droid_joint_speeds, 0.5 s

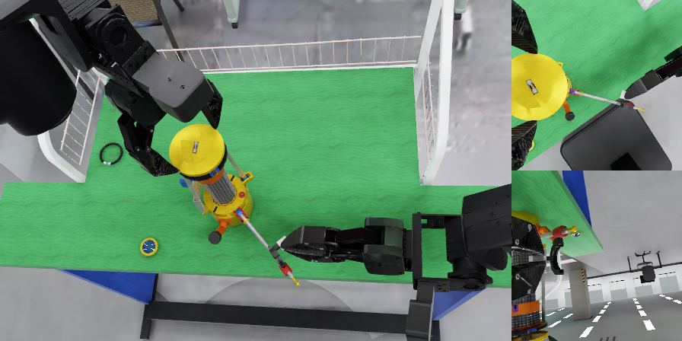R joints -29 -55 52 -76 61 -69 -31, 345 -109 142, 2 99 -16, 17 15 97, 7. L joints -91 30 -89 -101 17 36 -81, 443 16 257, -13 -20 -97, -84 54 0, 80. Camera 160 -200 874, 38 19 -91, 10 -98 -16

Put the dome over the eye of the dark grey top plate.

[-0.05, 0.08, 0.02, 0.08, 0.01, -0.01, 0.03, 1.00, 0.00, 0.00, 0.00, 0.00, 0.00, 0.00, 0.00, 0.58]
